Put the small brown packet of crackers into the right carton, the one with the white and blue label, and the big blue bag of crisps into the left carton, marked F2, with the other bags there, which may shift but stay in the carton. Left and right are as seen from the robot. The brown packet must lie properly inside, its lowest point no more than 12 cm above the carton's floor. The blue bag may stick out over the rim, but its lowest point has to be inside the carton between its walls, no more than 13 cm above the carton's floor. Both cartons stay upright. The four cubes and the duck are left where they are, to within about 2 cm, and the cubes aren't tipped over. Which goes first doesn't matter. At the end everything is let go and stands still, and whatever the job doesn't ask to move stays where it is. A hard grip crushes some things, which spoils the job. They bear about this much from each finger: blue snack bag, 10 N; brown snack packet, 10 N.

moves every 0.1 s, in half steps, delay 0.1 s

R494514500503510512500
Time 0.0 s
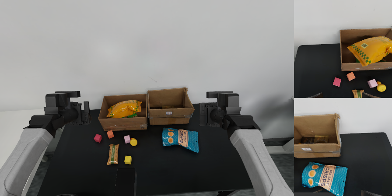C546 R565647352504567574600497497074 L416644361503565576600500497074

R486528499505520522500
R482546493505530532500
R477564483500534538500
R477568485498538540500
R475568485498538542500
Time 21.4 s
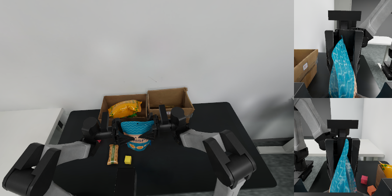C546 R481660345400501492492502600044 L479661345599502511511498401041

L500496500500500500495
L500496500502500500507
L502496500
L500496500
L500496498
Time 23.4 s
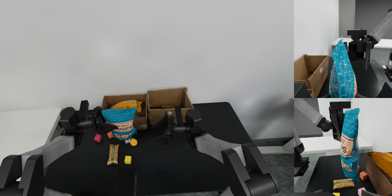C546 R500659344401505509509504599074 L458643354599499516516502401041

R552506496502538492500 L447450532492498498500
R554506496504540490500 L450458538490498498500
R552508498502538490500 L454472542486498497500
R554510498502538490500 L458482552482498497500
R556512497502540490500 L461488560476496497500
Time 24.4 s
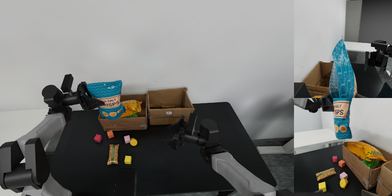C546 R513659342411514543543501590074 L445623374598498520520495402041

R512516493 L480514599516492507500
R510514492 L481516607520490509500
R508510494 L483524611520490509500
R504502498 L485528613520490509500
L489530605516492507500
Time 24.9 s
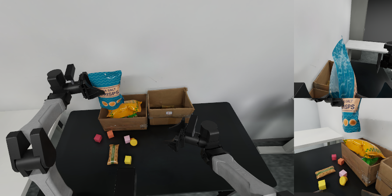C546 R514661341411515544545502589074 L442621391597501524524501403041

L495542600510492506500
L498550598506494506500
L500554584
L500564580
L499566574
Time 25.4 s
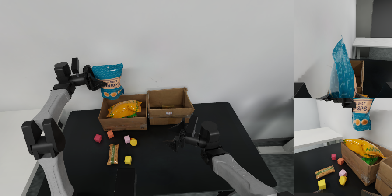C546 R515661341412515544545502589074 L442624408596502528528508404041

L501568566
L502562548492498500500
L502560540492498500500
L502554538
L500554538
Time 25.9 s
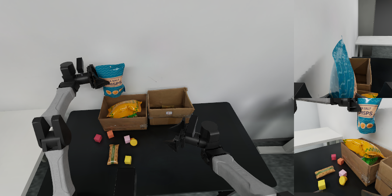C546 R515661341412515544545502589074 L442629416596503529529509405041

L500558534494500498500
L499560530492500498500
L501558528490500498500
L501554528490500498500
L503552526490500498500
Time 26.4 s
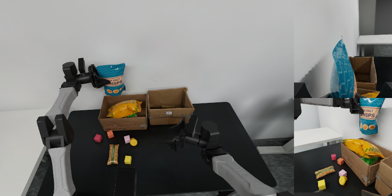C546 R515661341412515544545502589074 L442632420596502529529512405041

L503552524488500499500
L501552518486500499500
L501550516488500499500
L501546514490500498500
L501546514490500498500
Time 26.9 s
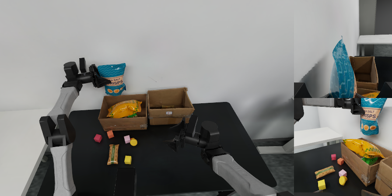C546 R515661341412515544545501589074 L442633421596503529529511405041

L501546514490500498500
L501546514490500498500
L500542510490500498500
L500526506494500500500
L500508502
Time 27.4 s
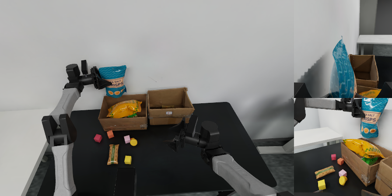C546 R515661341412515544545501589074 L442639423596503529529506404041

hold
L500494500
hold
hold
hold
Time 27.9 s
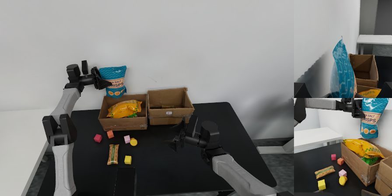C546 R515661341412515544545501589074 L442638423596504529529506404041

L500526500500502502500
L498554502498502504500
L498578504496504504500
L498598506496504506500
L496606506496504506500
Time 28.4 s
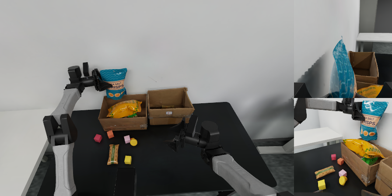C546 R515661341412515544545501589074 L442646423596506528528504404041

L496600506498504506500
L494592508500502504500
L492586510500502502500
L490582508496500500500
L488582507492500500500
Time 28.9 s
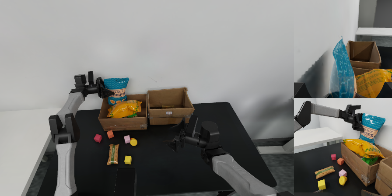C546 R515661341412515544545501589074 L442662425596509527527504404041

L488576503490500500500
L488556501494500500500
L488536505500498500500
L486520505
L486522501496498498500
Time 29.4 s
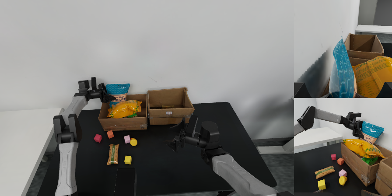C546 R515661341412515544545501589074 L441672426596511527526504404041

L486534497490498498500
L486538499490498498500
L484540499492498498500
L484534501494498498500
L484524501
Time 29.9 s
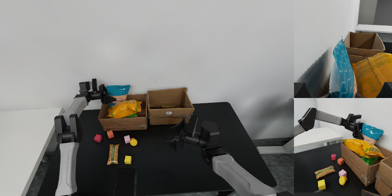C546 R515661341412515544545501589074 L441677426596511526526500404041

L484516501
L486512501
L486510501
L486508501
L486508501
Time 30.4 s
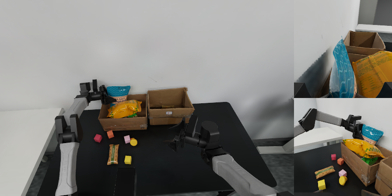C546 R515661341412515544545501589074 L441678426596511526526500404041

L490508500
L492508498
L492506498
L496500498
hold
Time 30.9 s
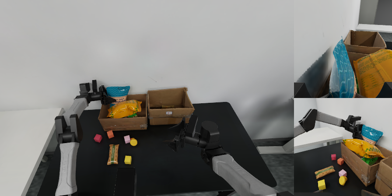C546 R515661341412515544545501589074 L440679427596511527527500404041

L502500496
L502500496
L502500498
L502502498
L502500498498500500527
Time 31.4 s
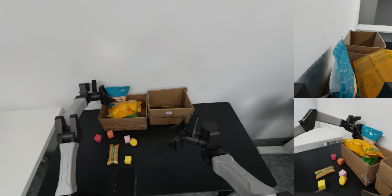C546 R515661341412515544545501589074 L440679426596511526527500404041

L502500498498500500527
L502498500498500500522
hold
L500492500
L500484502
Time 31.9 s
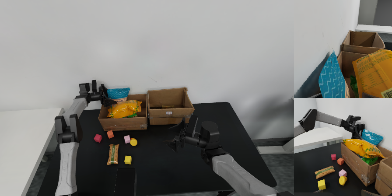C546 R515661341412515544545501589074 L440679426596511526526498404073

L488456501502496496500
L476428499506494492500
L467408485497490488500
L461384476491488486500
L462362466490484492500
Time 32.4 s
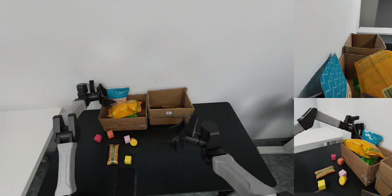C546 R515661341412515544545501589074 L436674426595505530530502405073

L468356455488482499500
L471356445494476508500
L471362443501470520500
L467370439505466530500
L461374444514462537500
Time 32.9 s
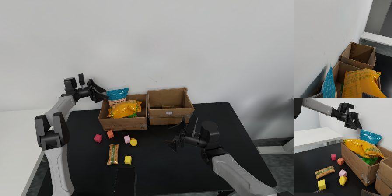C546 R515661341412515544545501589074 L431653413591514539541484410073

L467408469519472531500
L474446491519480523500
L482482503511488514500
L486502503502490510500
L490496500502492508500
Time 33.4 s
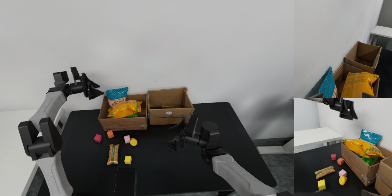C546 R515661341412515544545501589074 L428642409585520549551495414073

L492494498504494506500
L494492498504496504500
L496486496504498504500
L498476498506498502500
L500476496506500502500
